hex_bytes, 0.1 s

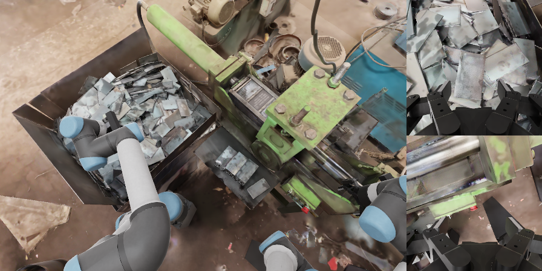R 536 849 69, -1 100 -2, 37 -2 -93, 85. L -373 931 373, 25 93 28, 45 15 -88, 68. Camera 1153, -1 93 36, 100 1 0

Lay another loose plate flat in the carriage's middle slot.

8008008008008008000048078017FF80080080032B
